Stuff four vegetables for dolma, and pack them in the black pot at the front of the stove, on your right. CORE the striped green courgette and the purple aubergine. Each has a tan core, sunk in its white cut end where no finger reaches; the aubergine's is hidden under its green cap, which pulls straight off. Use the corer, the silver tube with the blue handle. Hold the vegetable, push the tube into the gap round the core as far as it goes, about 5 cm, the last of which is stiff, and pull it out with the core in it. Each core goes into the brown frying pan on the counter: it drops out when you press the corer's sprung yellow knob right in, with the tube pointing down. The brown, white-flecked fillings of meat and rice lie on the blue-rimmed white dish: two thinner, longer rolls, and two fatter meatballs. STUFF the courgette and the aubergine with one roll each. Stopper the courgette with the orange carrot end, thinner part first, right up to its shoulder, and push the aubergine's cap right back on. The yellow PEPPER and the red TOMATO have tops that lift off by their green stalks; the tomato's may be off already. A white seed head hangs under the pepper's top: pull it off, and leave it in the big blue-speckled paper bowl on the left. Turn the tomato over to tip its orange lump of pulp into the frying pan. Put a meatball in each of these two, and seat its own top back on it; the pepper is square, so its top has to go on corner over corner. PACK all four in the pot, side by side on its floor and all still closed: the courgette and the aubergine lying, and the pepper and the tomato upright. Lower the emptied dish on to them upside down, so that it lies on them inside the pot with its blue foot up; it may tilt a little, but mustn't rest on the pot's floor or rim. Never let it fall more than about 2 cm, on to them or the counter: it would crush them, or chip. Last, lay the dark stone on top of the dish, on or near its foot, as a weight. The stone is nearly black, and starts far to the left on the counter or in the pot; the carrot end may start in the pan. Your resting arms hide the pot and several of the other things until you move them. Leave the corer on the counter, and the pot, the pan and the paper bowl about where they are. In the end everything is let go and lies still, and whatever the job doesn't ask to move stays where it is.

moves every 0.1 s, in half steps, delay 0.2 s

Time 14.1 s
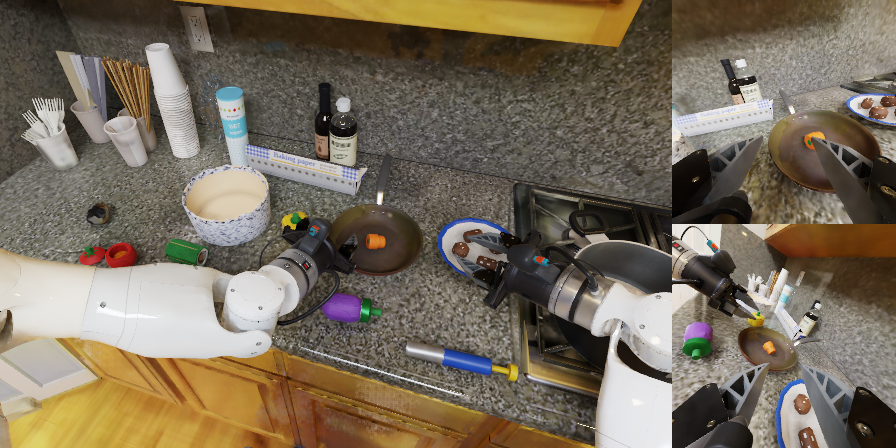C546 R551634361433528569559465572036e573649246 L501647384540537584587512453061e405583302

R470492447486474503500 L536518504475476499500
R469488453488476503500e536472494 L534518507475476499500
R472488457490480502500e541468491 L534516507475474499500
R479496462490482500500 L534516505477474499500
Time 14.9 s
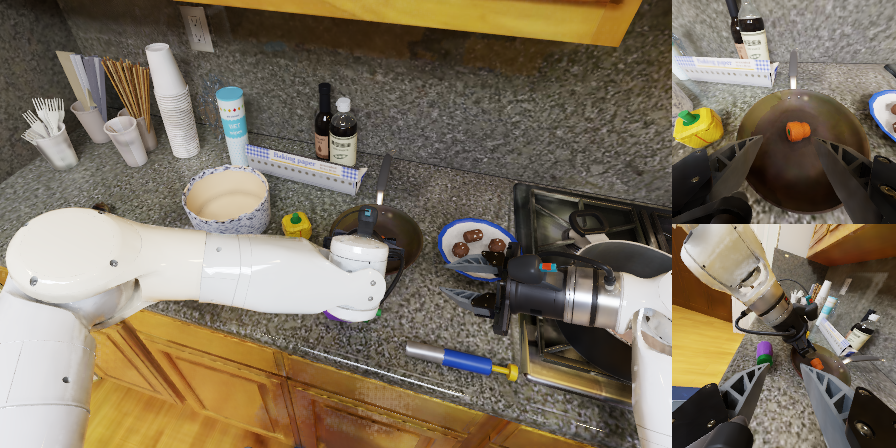C546 R540631343415534541536479591036e586640244 L513655384513563576598501482061e431584311

R492496483496492501500 L515506503490490500500
R494498491e521478491 L507502505496494499500
R494498493498496500500e526472488 L503502505498496498500
R497502488495496497500 L502504502496496499500
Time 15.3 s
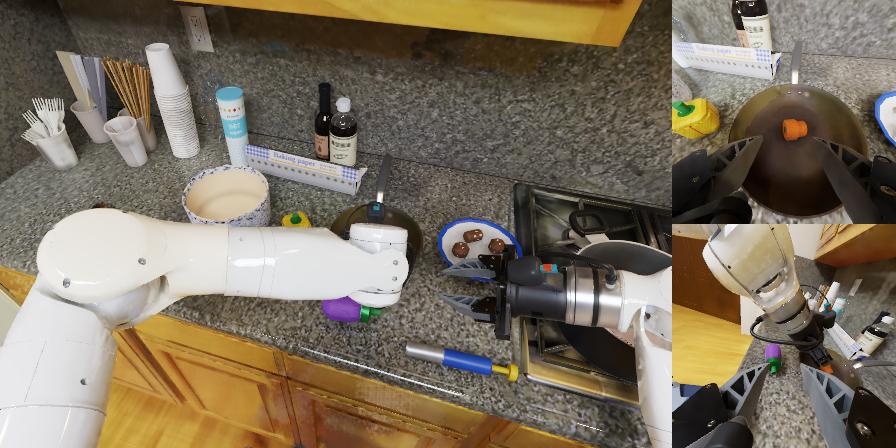C546 R537630340413533535531482593036e589636243 L516657384508569572599500489061e437585312

R495498489496494499500 L506504501496496499500
R494498491 L504502501
R497496495498496502500e523474491
R494498493e526468488
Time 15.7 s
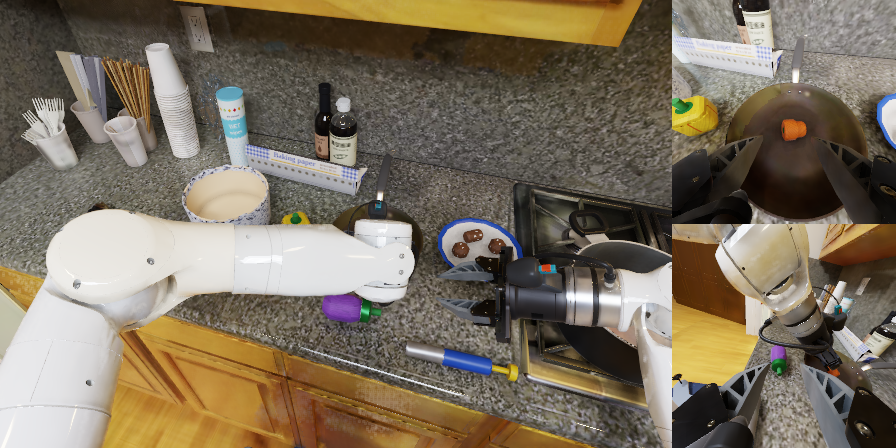C546 R537630338412535532528484595036e592633242 L516657384506570571600500491061e439585312

R503504497 Le506490499
Le506490499
L499496504
L499498504
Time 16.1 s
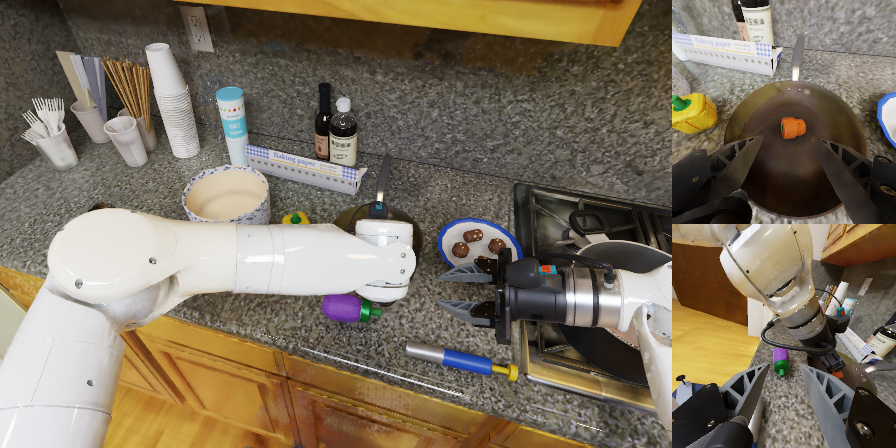C546 R536630337411534530527485595036e595629241 L516658384506571570600500491061e440585312

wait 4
L505508505498496500500
L510514510494492501500
L514528515492488502500
L514534526492486500500
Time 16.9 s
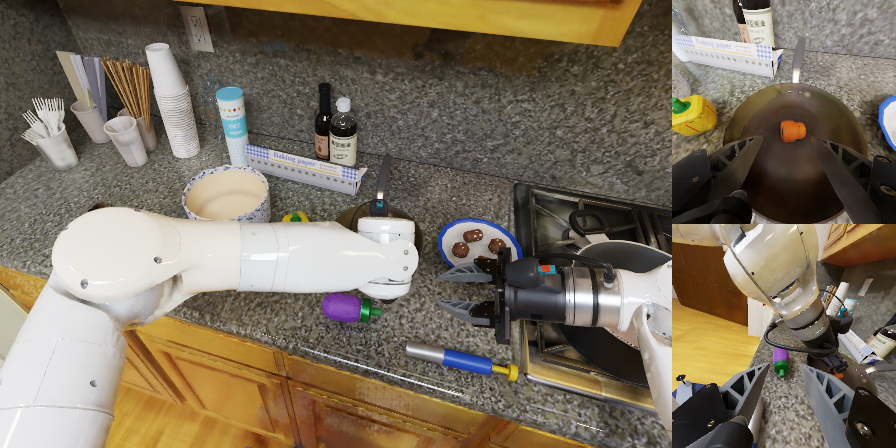C546 R536630337411534530527485595036e595629241 L517659385504572569600500494061e443585312

L507536525494490501500
L502530526
L498526519
L497522513
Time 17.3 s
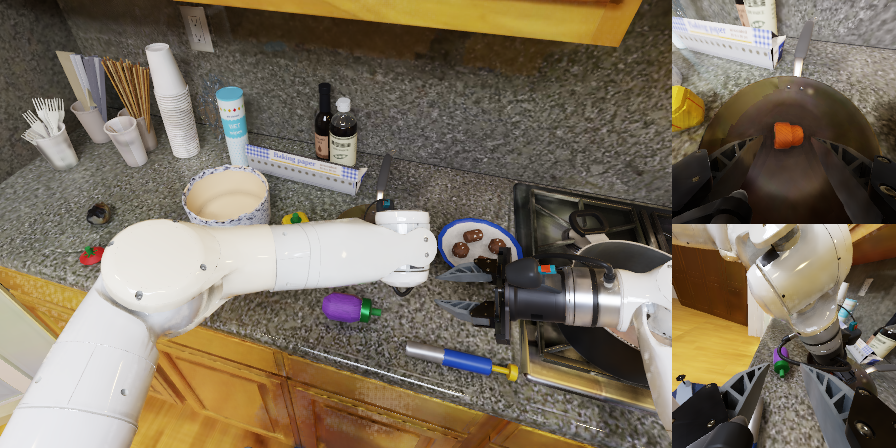C546 R536630337411534530527485595036e595629241 L519664390500574567600500500061e450589312

L499512506500500500460
L500506500500500500460
L500504498498500500460
L500504498498500500461
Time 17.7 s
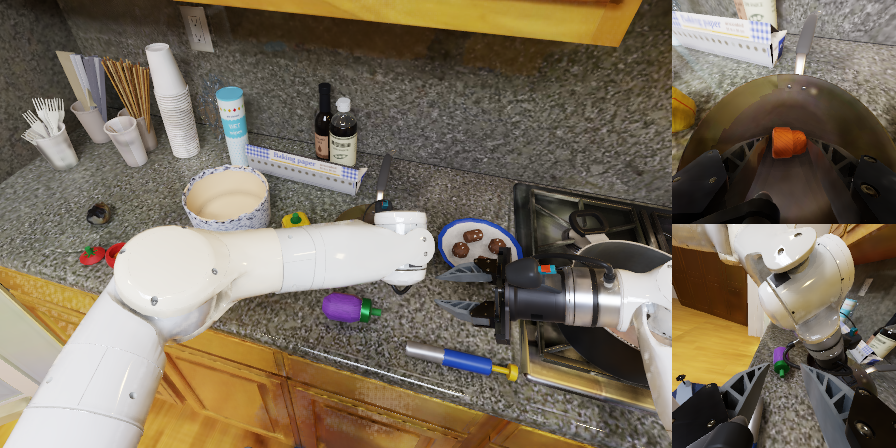C546 R536630337411534530527485595036e595629241 L519667393499574567600500501043e452591311

L500502498500500500461
L502502498500502500461
L502486498
L500468498
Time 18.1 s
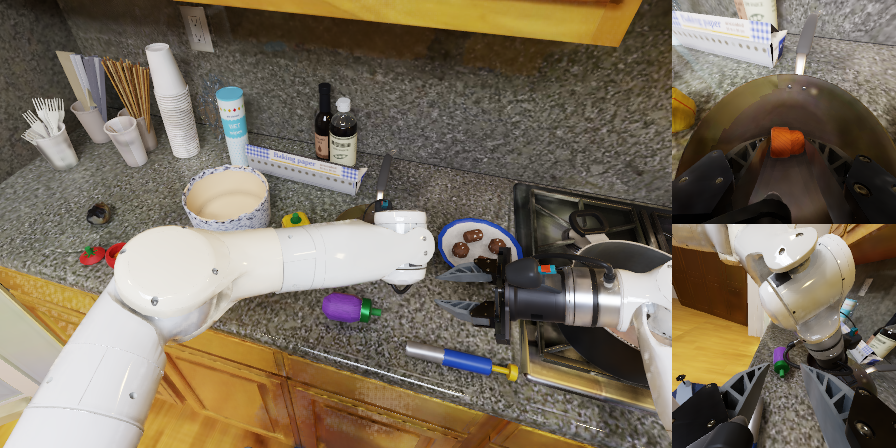C546 R536630337411534530527485595036e595629241 L519667393499574567600500501040e452591311

L489440494
L479424488498498498490
L464438483
L452460478498498498490
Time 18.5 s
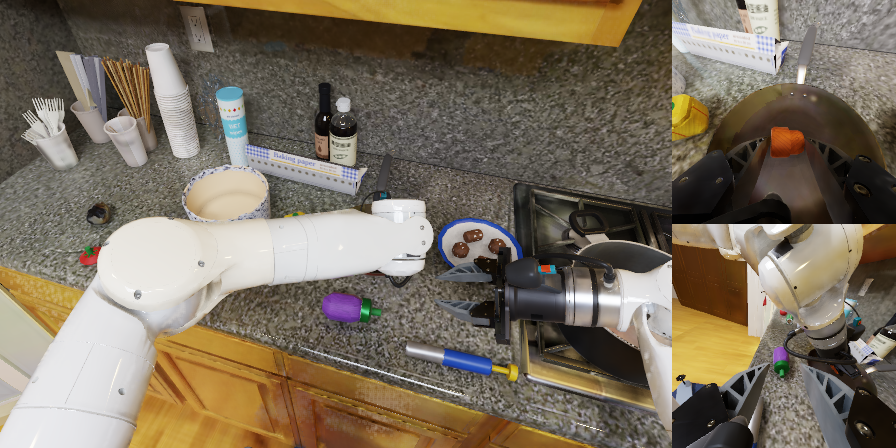C546 R536630337411534530527485595036e595629241 L517659392499575566600500501040e448587312

L440480470496496501490
L444482469496498499490e443466492
L442486470496498499490e443464490
L435486475
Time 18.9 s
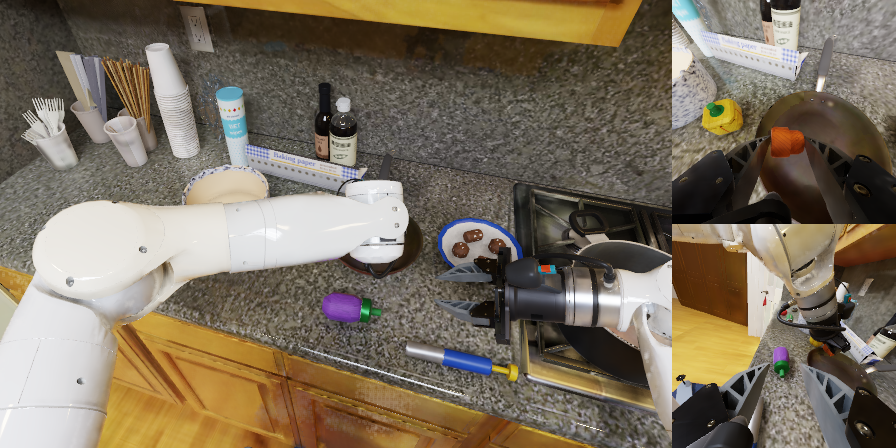C546 R536630337411534530527485595036e595629241 L506652387498576564600500504040e437581311

L436494471498498500490
L438498468496496501490
L438500470496496501490
L436500471496498501490e446478477
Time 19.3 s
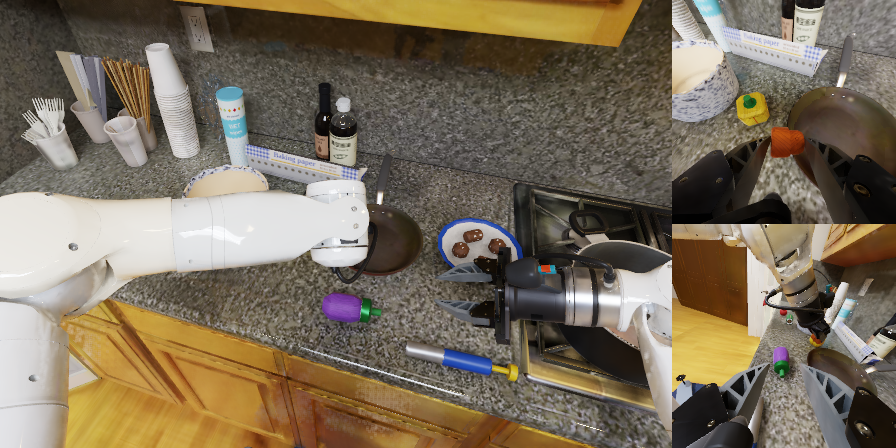C546 R536630337411534530527485595036e595629241 L493650382496578563600499506040e424576309

L434500469496496501490e445476475
L437496473496496501490
L436500471
L436500471496498501490
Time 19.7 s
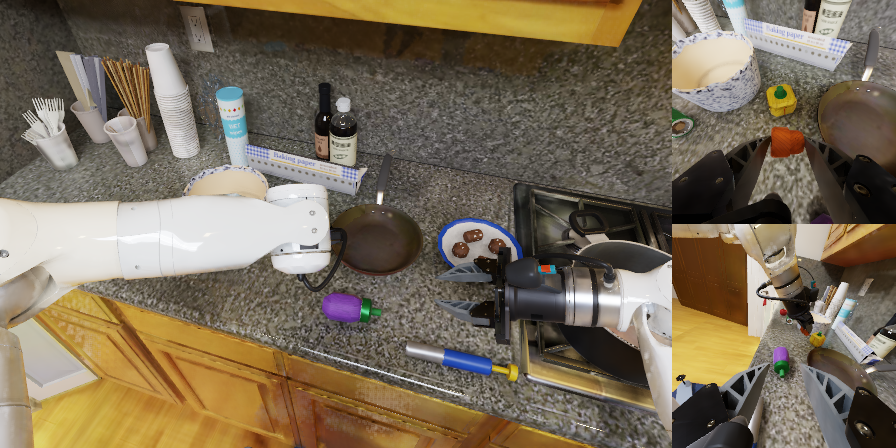C546 R536630337411534530527485595036e595629241 L479650376494580560600500510040e413573304

L436502469496496501490
L438502470496496499490
L436506471e449494462
L436508471496498501490e452494459
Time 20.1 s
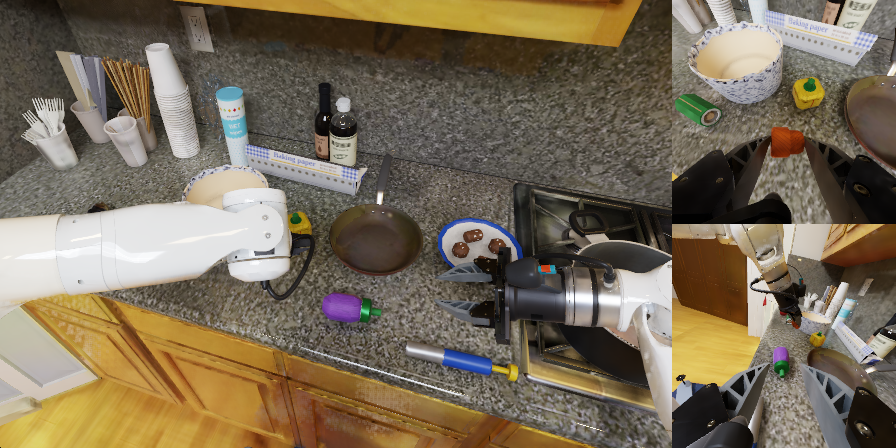C546 R536630337411534530527485595036e595629241 L466650371493581558599499512040e401574298

L438510470496498501490
L441512472496496501490
L445516475
L452516476496498501490
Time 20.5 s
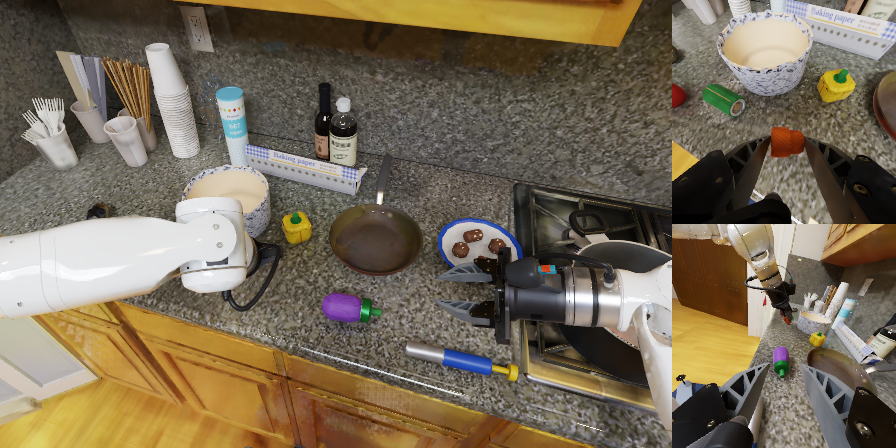C546 R536630337411534530527485595036e595629241 L453652366492583556599500515040e391575290

L458518476
L464514483
L479510488498500500490e488498482
L485508489e493494487
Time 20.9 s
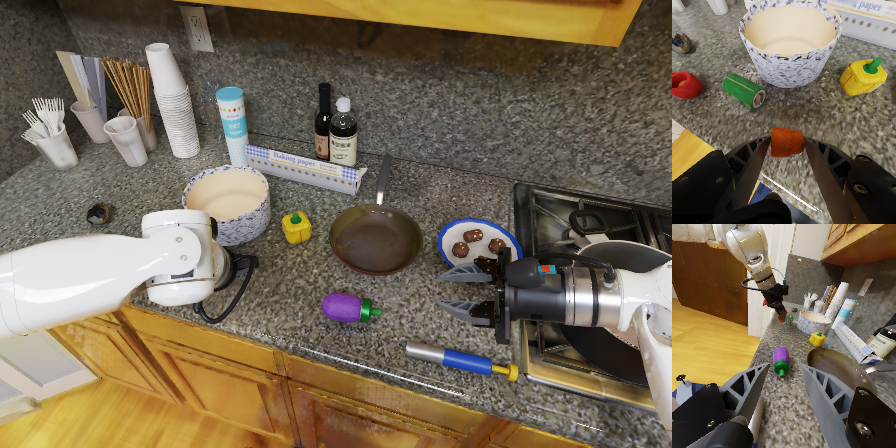C546 R536630337411534530527485595036e595629241 L441655361490584554599500517040e384578283

L482506492500498500490
L481510490
L492506493
L494504493
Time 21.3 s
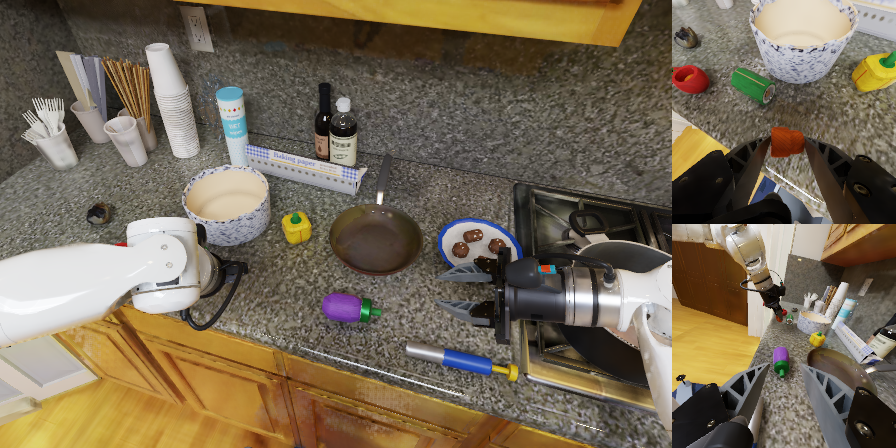C546 R536630337411534530527485595036e595629241 L438657360490584553598500518040e381579280

L490504494
L489506494498500500490
L493506495
L493504495
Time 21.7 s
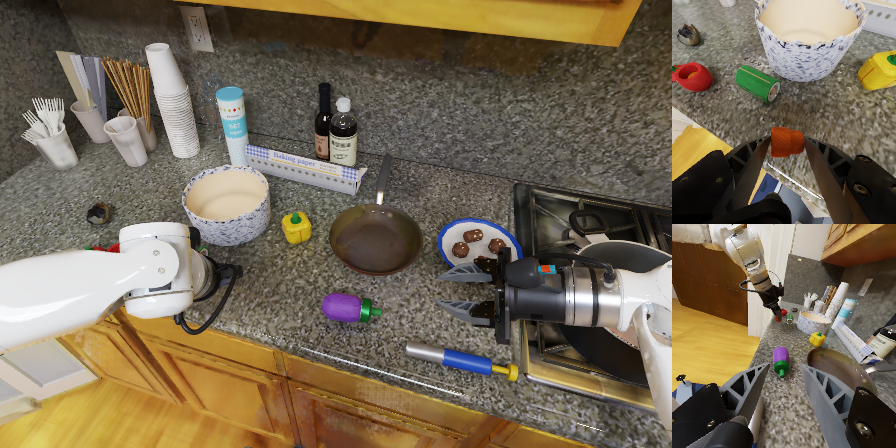C546 R536630337411534530527485595036e595629241 L436658359490584553598500518040e380580278

L491504496
L497502497
Le502492500
hold
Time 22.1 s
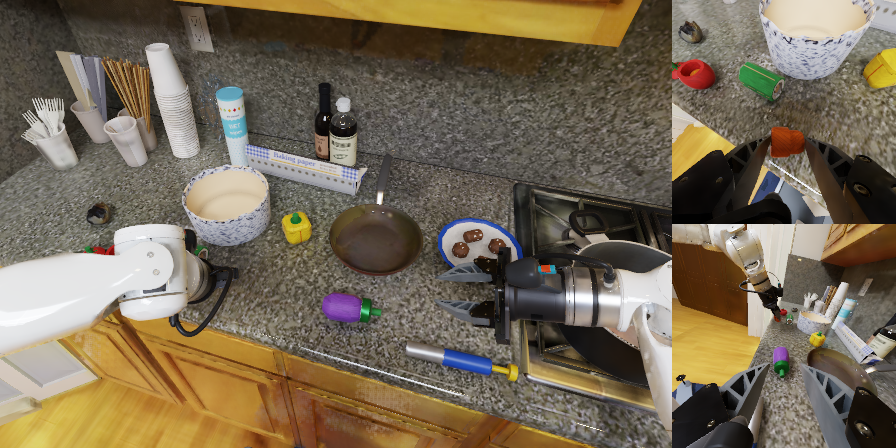C546 R536630337411534530527485595036e595629241 L434659358490585552598500519040e379581277

hold
hold
hold
hold
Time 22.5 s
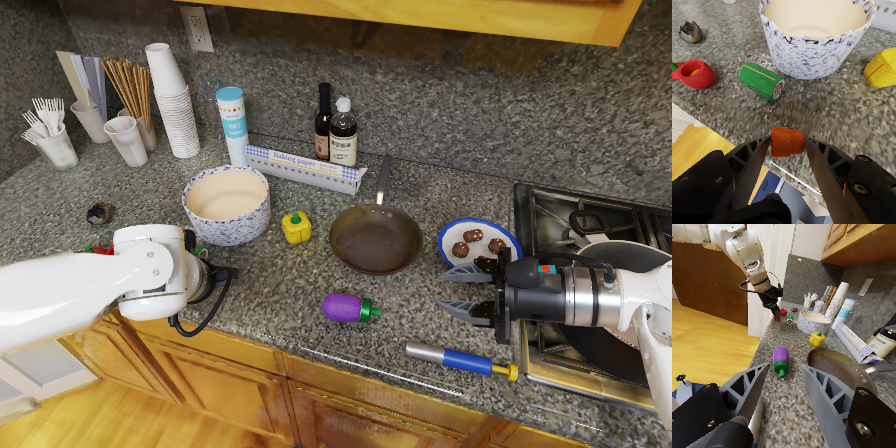C546 R536630337411534530527485595036e595629241 L434659358490585552598500518040e379580277

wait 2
L503512503
L504524509498500498490
L497536507
L495540503
L496534499
L496526499
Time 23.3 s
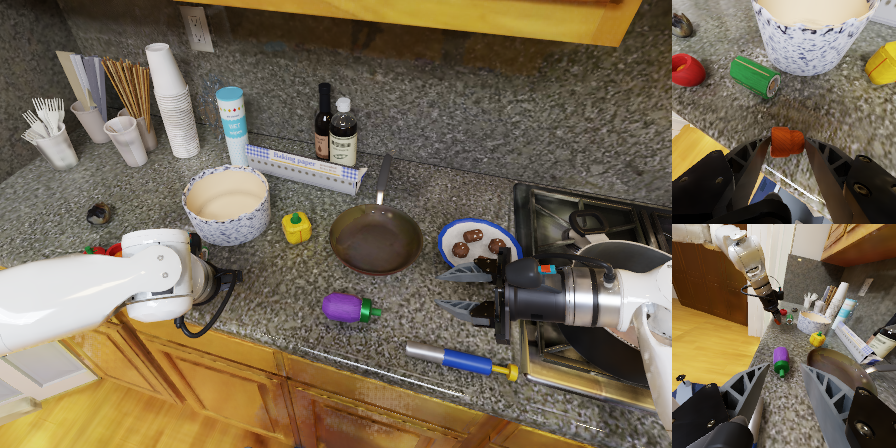C546 R536630337411534530527485595036e595629241 L436663359491585552598499518040e380580279

L496512501500500502524
L496506501500500502524
L496504499500500500520
L498504498
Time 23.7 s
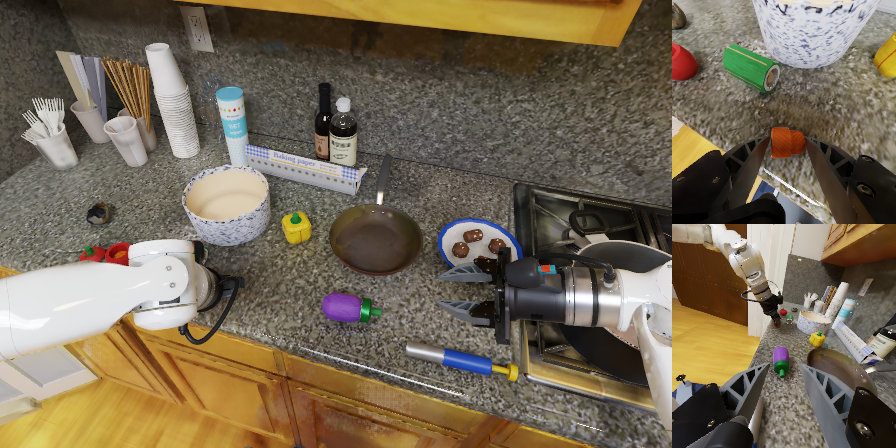C546 R536630337411534530527485595036e595629241 L436667359491585552598500518051e381581280

hold
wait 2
L501484494
L502468489
L512442491500510500500
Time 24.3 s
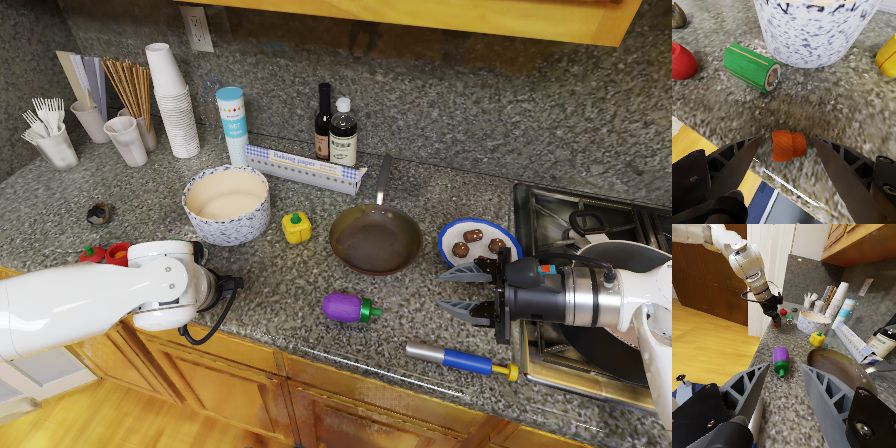C546 R536630337411534530527485595036e595629241 L435667358491585551598500518063e380581279

L524428489500520500500
L534434497502528500511
L541452499502536500511
L543466499502538500505
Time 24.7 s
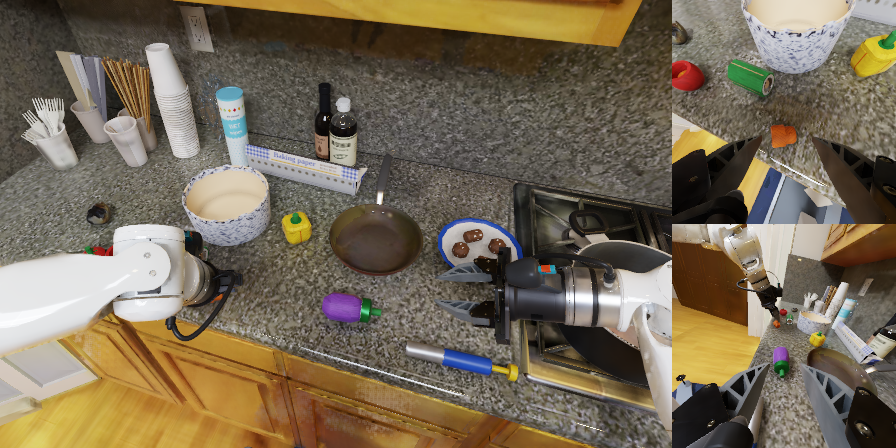C546 R536630337411534530527485595036e595629241 L439657356496586551600501507066e378580276

L541468499502538500500
L541474499500538500500
L539478502500536500500
L537484502500536502500
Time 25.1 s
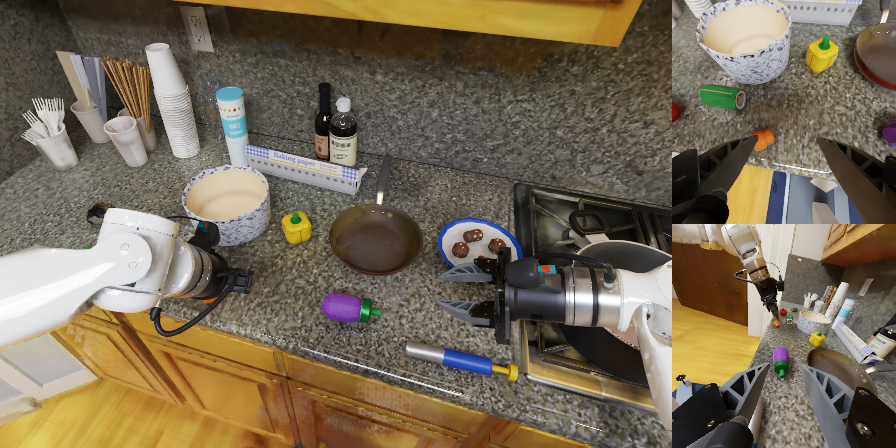C546 R536630337411534530527485595036e595629241 L448651355510586550598501478073e377581273

L537488502500536502500
L537494500500536500500
L537498500500536500500
L536500498498536500500
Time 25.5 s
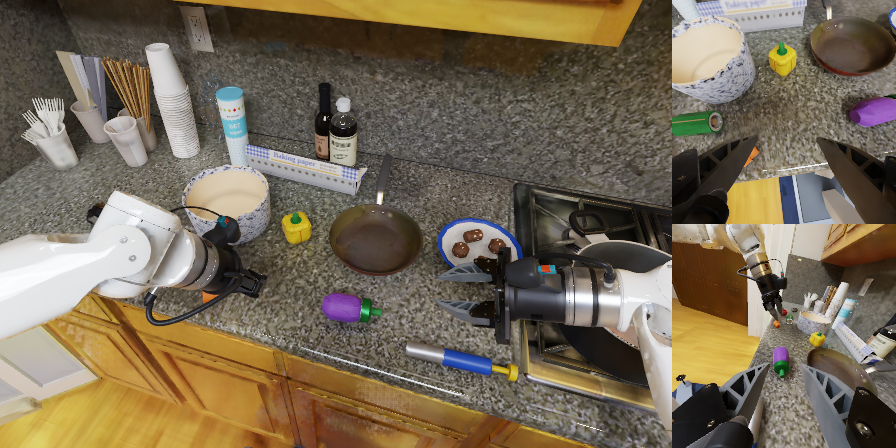C546 R536630337411534530527485595036e595629241 L458648354525586544586502449073e378580274

L538500498498536500500e516476517
L537498500498536502500e518470519
L533498501498536502500
L533498503498536500500
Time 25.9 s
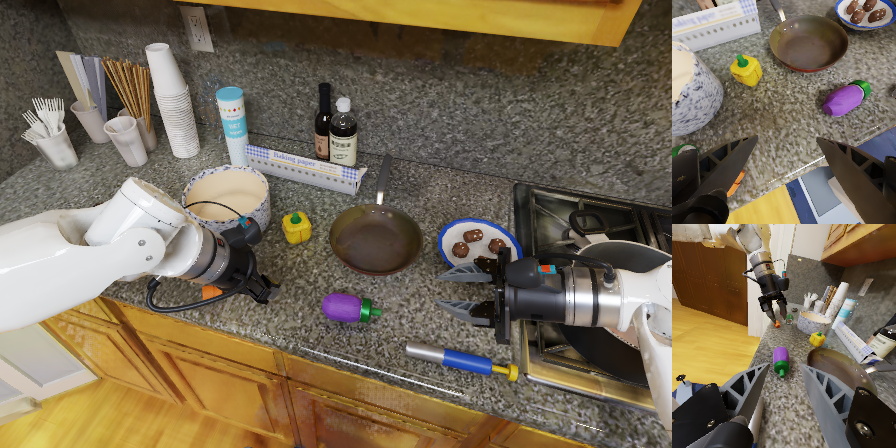C546 R536630337411534530527485595036e595629241 L466648353535587536570501429073e380578277

L535500501500536500500
L537498502500536500500e536456525
L539500500498536502500e545446527
L529500504501536504500
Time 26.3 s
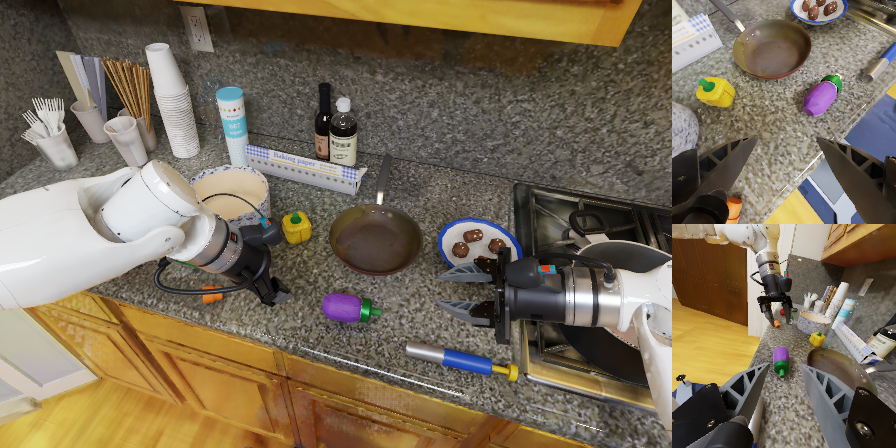C546 R536630337411534530527485595036e595629241 L476648352545587521543500410073e386572283

L531500503500536502500
L533500503498534502500
L535500503498536502500
L536500504500536500500
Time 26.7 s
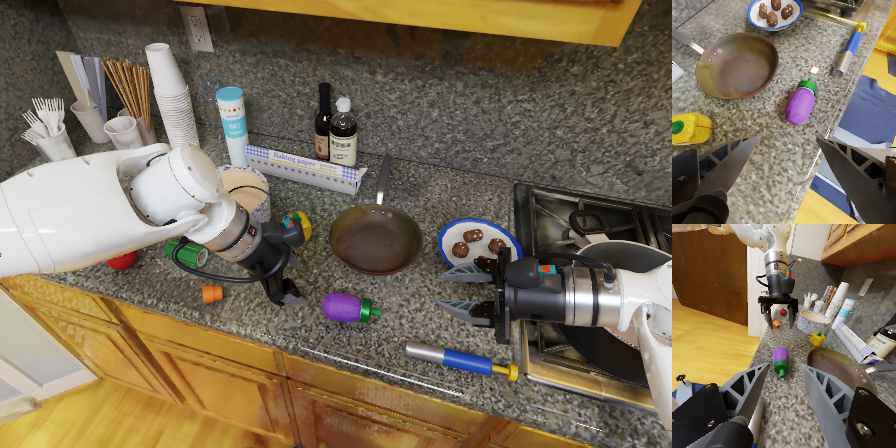C546 R536630337411534530527485595036e595629241 L483648351547588510520501402073e394565288

L534500505500532500500
L522500506500518500500
L517500504500514500500
L519502502500518500500
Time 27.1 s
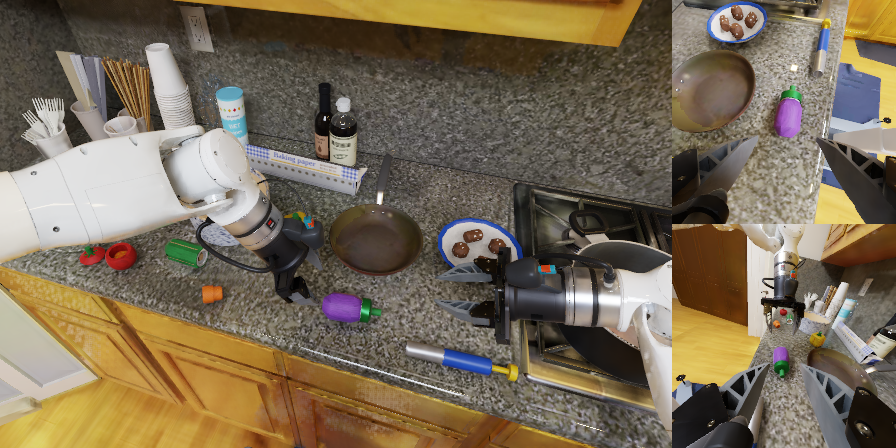C546 R536630337411534530527485595036e595629241 L490648351547588497495500400073e404563295

L515502505500512500500
L508506507
L505510505
L509512502502502500500
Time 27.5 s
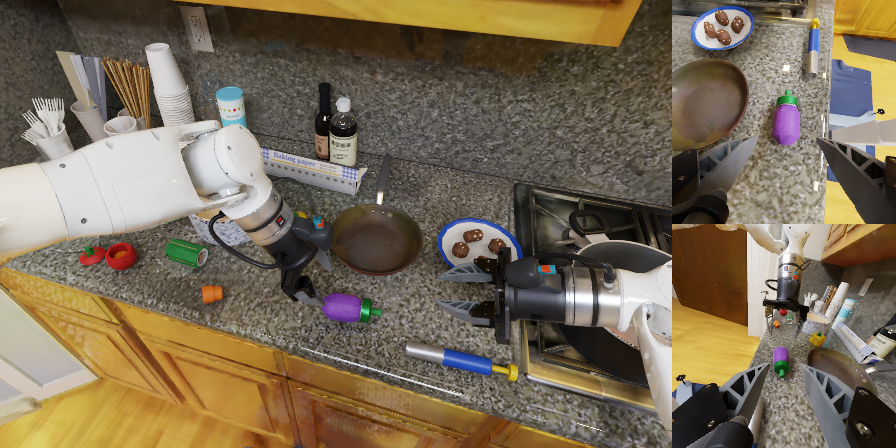C546 R536630337411534530527485595036e595629241 L493649351546588492485499401073e408563298

L509510502
L507510503
L505512503
L504506501
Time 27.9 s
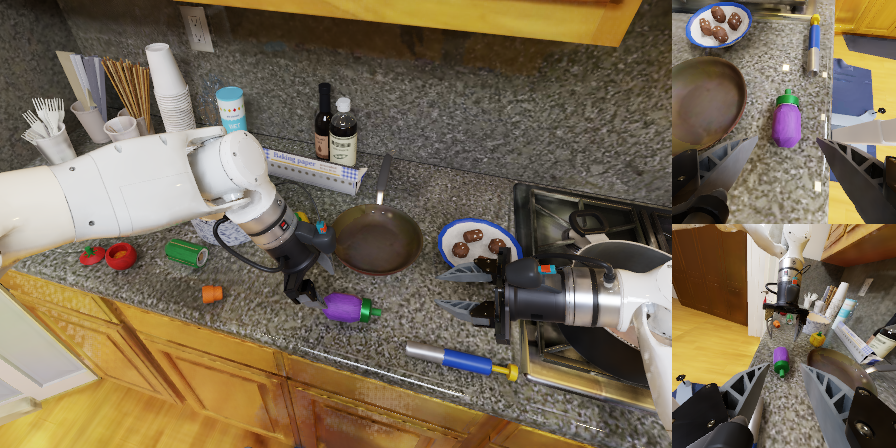C546 R536630337411534530527485595036e595629241 L494652351546588492485499401073e409564298

hold
hold
hold
hold
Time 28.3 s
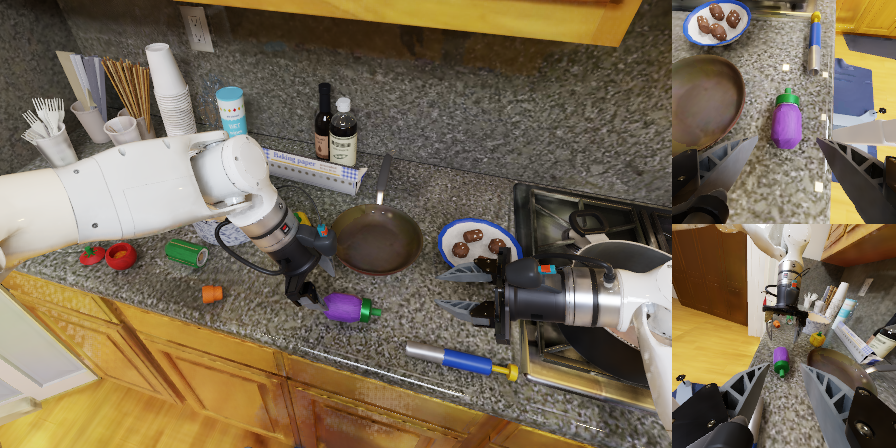C546 R536630337411534530527485595036e595629240 L494653351546588492485499401073e409564299

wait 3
L504512501
L510524500500502500500
Re515478495 L518540496
Re519472492 L522548499500502500500
R504502499 L520544498
L518534498
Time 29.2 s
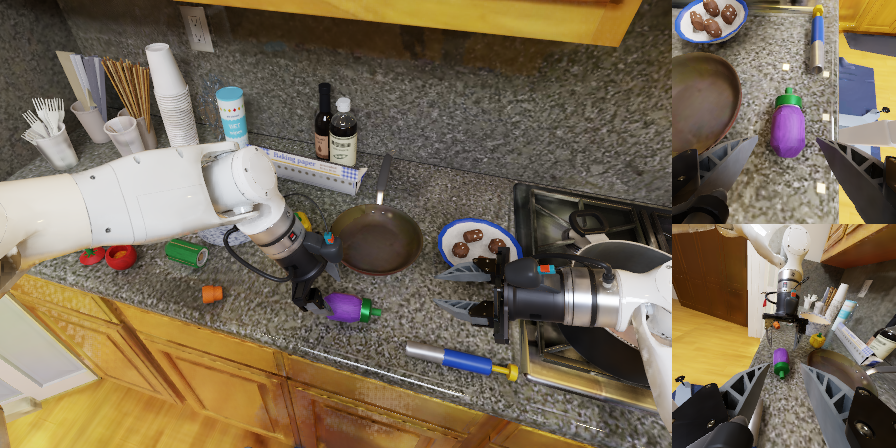C546 R536630337411534530527485595036e597628240 L497659351546588492483500401073e411566301

L512524499
Re512478497 L510518498
Re512478497 L504508501500500500460
R504502499 L502502502500500500460
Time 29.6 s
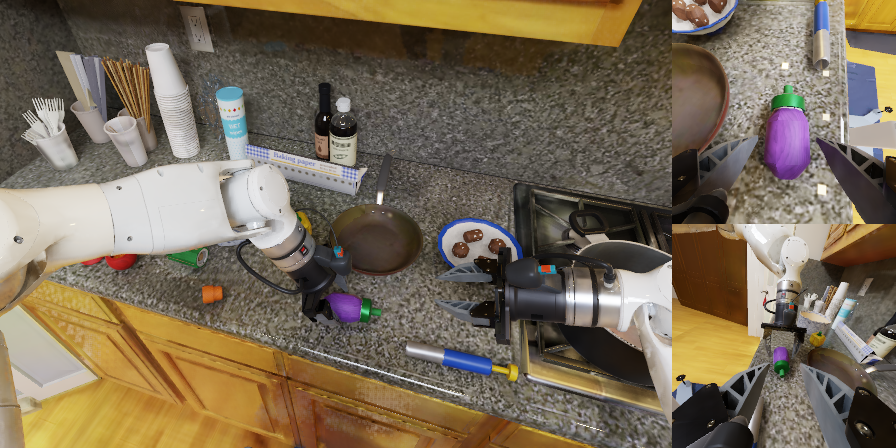C546 R535630337411533530527485595036e598625239 L500666350546588492483500401073e414569303

L500500502500500500460
L500500502500500500460
L500500502500500500460
L500500502500500500460
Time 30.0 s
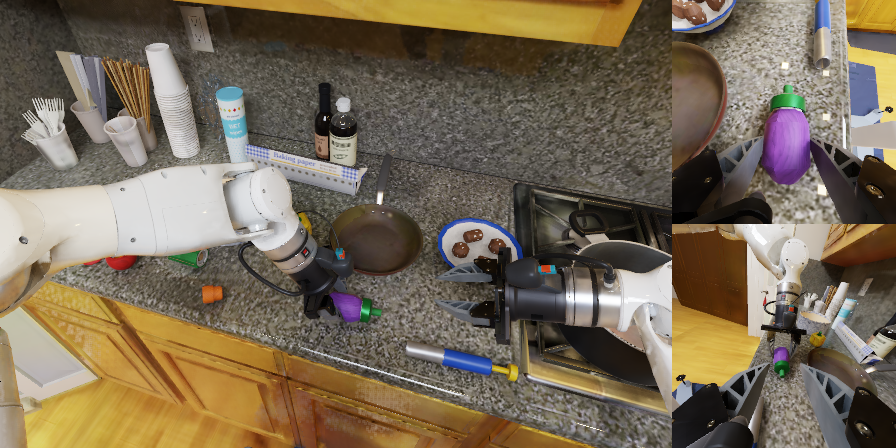C546 R536630337411534530527485595036e599623238 L501666350546588492483500402050e415569304

R485502505502498500500
R472504510
R450508515504496501500
R438508518507494503500
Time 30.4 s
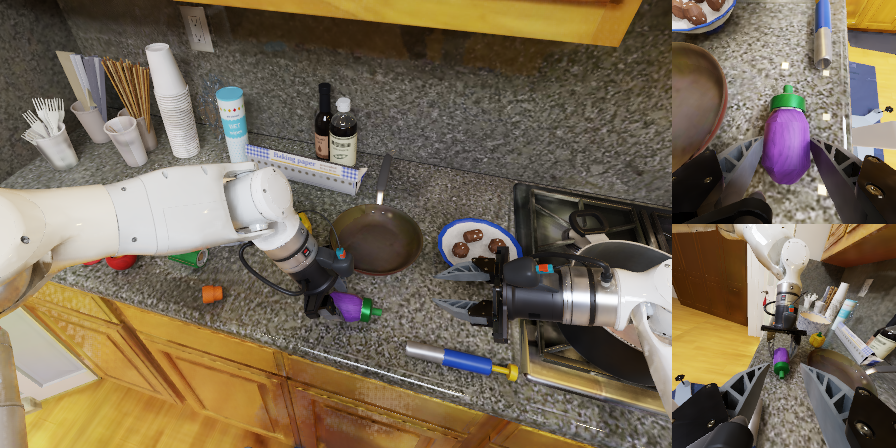C546 R533630338411534530526484595036e598624240 L501666350546588492483500402050e415569304

R430510519507492503500e486506528 L498482500
R433508521505494503500e486504530 L498466500
R435508520504494501500 L480452511505500493490
R435508520506494501500 L462450514507500486490
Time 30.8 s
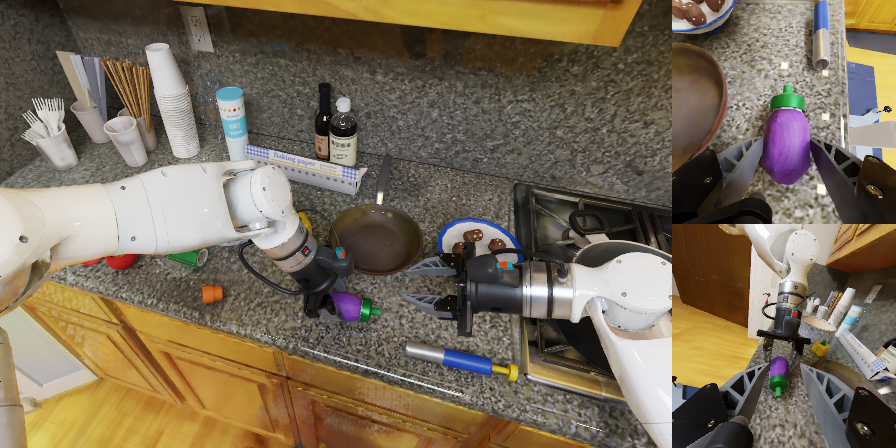C546 R522632341409531528523480595036e596626244 L500664350546589491482499402050e414569303

R433508521507496503500 L445468518508500482490
R433510521507496503500 L438488518508502480490
R432512519505494503500 L432498519508500480490
R435510520505494503500 L434496518508500480490
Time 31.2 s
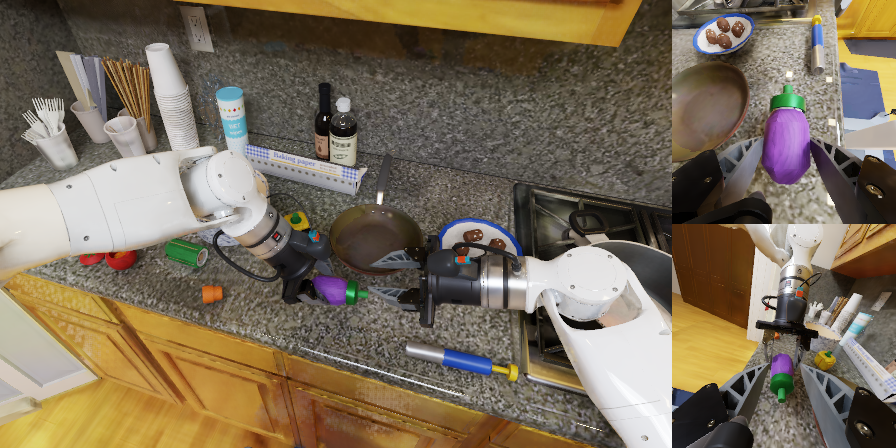C546 R509633346408529527520476595036e591628250 L492656354555583496482507402050e404569298

R435510522507496503500 L436496518507502478490
R433510523507496503500 L433496523509502477490
R433510521504494501500 L431498523508500480490
R435508520504494501500 L433498521508500480490
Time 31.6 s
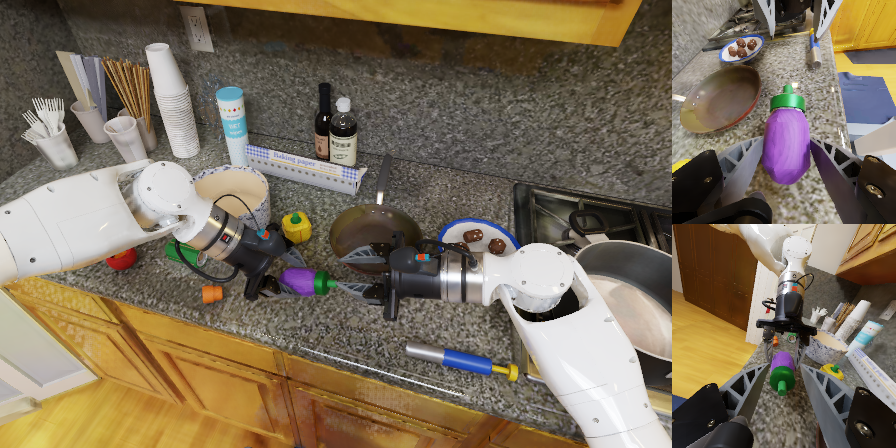C546 R496635350407526525517472594036e585631257 L479655358568573500482517403050e392575291

R439506521507496503500 L435498522508500482490
R441510519505496503500 L437500522508498482490
R447510518504496501500 L445496520506498482490
R450508517 L449498519505500485490
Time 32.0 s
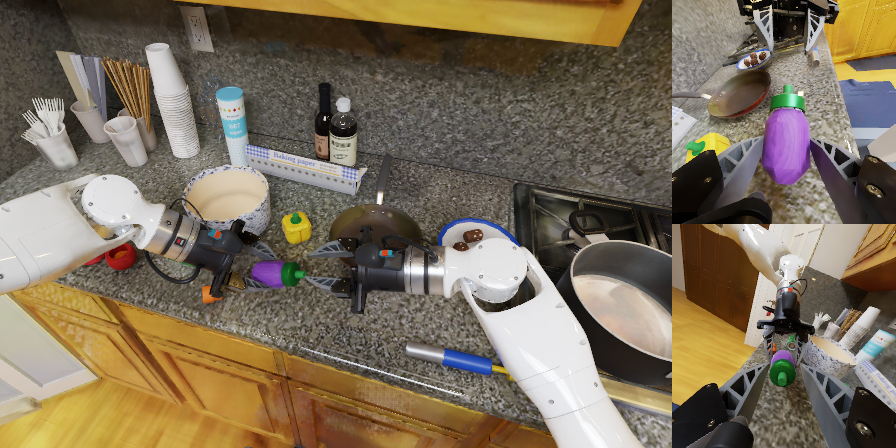C546 R482637354405523522514468594036e577633264 L465654362579561504484527405050e386581287

R472504510 L470498515504500491490
R475504507502498502500 L474500512505498493490
R474506512 L473494510506500490490
R477508507502498500500 L473498510503500493490
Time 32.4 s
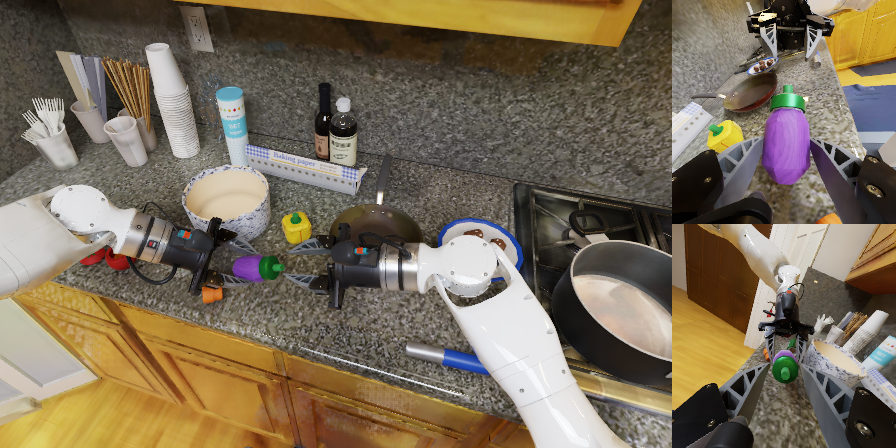C546 R474637357405522521513466593036e572633267 L458654365584554505486531406050e385585286

R481504506 L479498509501500494490
R484506510502498500500 L483496508503500493490
R483504506e479506509 L483498508503500495490
R489506505e484508503 L489498505
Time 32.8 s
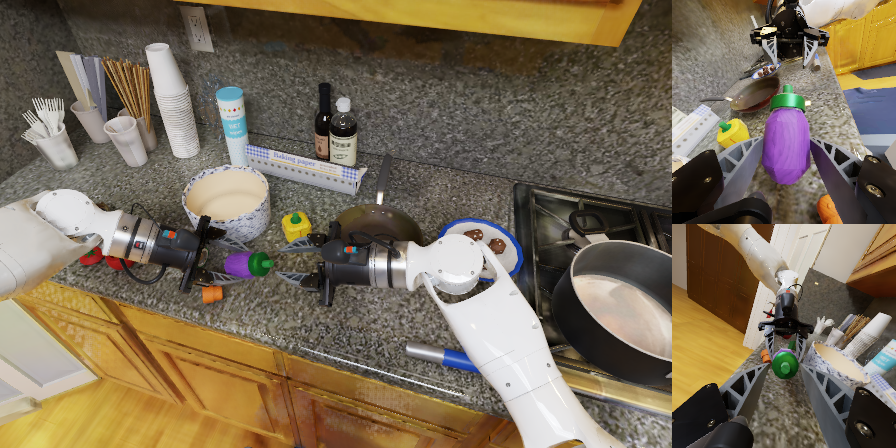C546 R470638358404521521512464593036e569633269 L453653366586550506487533406050e385587287

R491502504 L491498506501500496490
R491506504 L491496506503500495490
R491506504 L489498505
R491506504500500502500 L491496504501500496490
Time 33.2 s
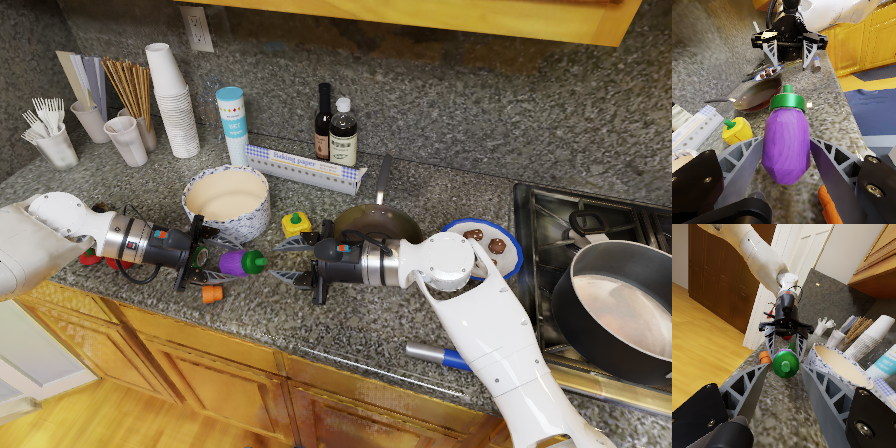C546 R468638359404521520511464593036e566634271 L450653367588548506488535407050e386588288

R491506504 L491496504
R495508503 L495500503
R498506502
R500506502 L502496502
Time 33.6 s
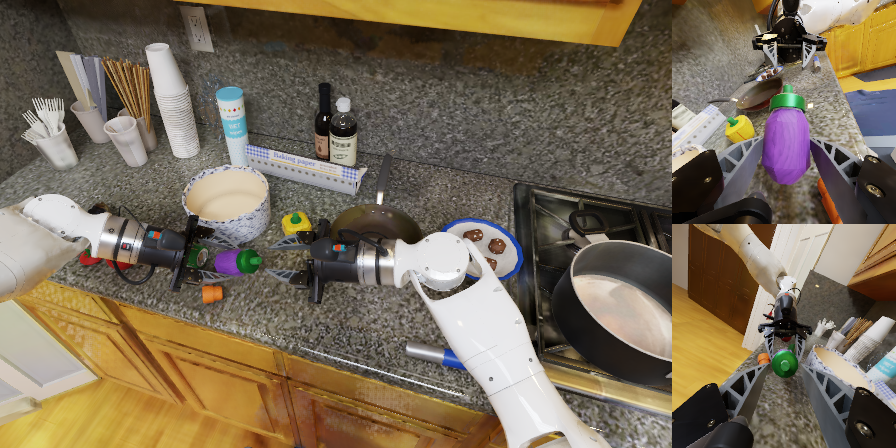C546 R466638359404520520511463592036e565634271 L448653368588546507489535407050e386589288

R500506500
R500504500
R500504500
R500504500
R500504500
R500504500
R500504500
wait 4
R491506506
R482512512500500502500
R486508509
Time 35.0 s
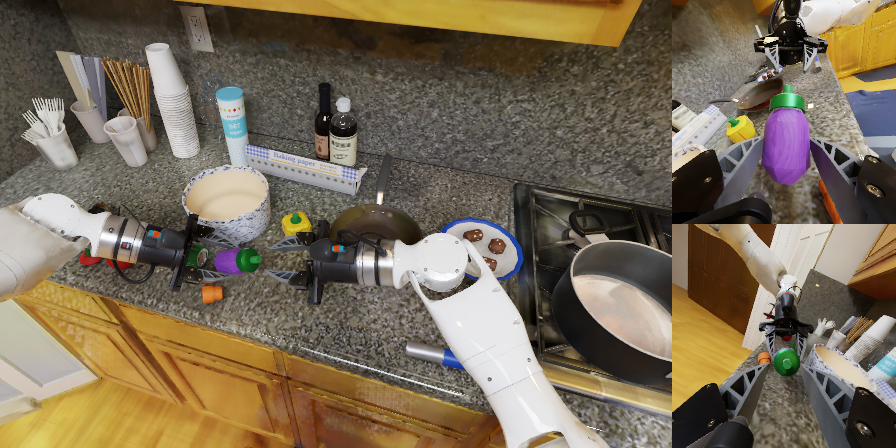C546 R466639360404520520512464592036e564634271 L449653368589546507489536407050e386589288

R487506507
R488504509
R485506507
R487504507
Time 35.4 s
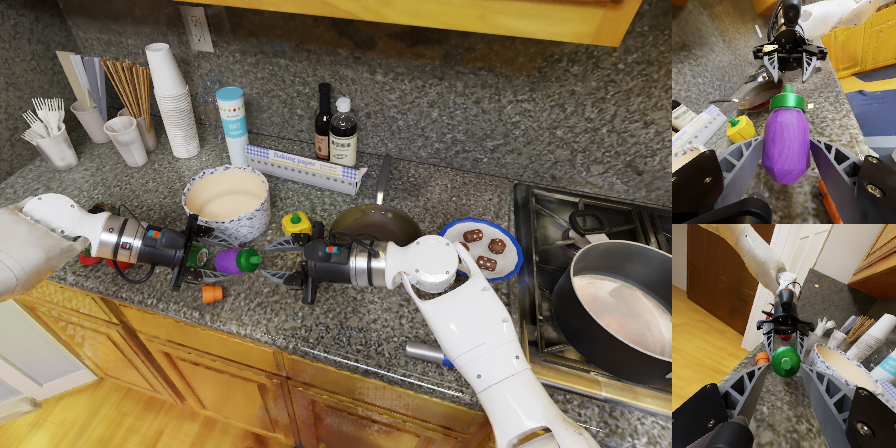C546 R463642361404519520512464592036e562634273 L449653368589546507489536407050e386589288

R493502506500500502500
R493502506
R489504506
R489502505
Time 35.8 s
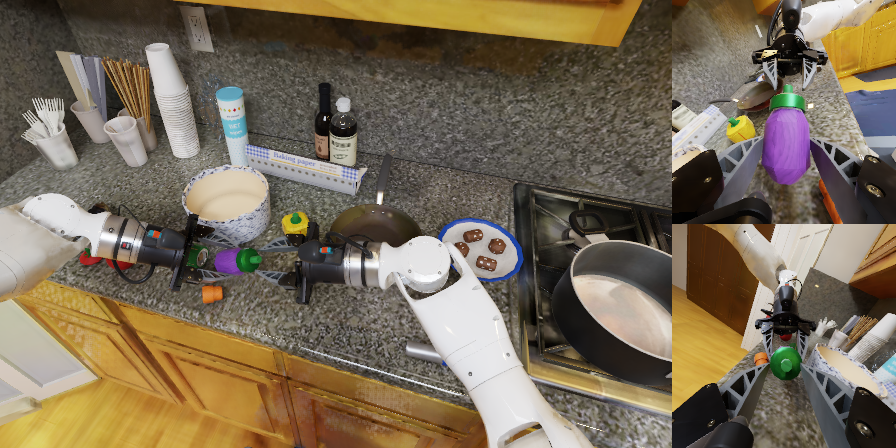C546 R461643362404519520512464592036e559634273 L449653368589546507489536407050e386589288

R495500503502500500464
R498498502502502500464
R500498502500500500479
R500498500500500500488
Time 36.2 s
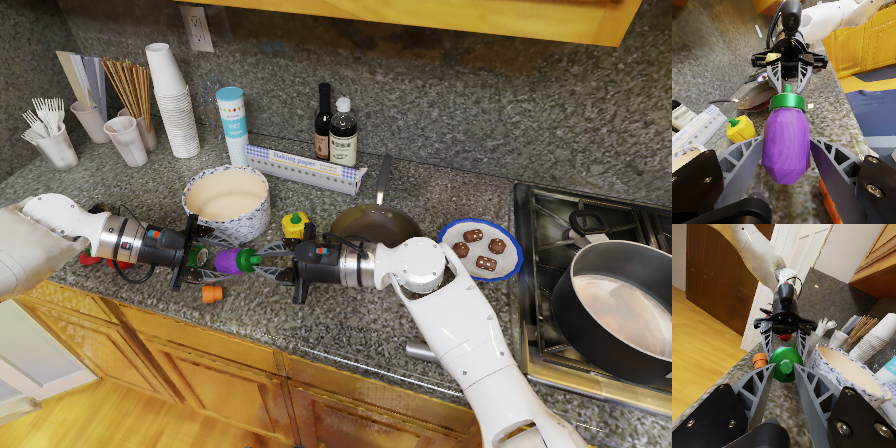C546 R459643363404519521513464592013e558634274 L449653368589546507489536407050e386589288

R500498500500500500488
R500498500500500500488
hold
hold
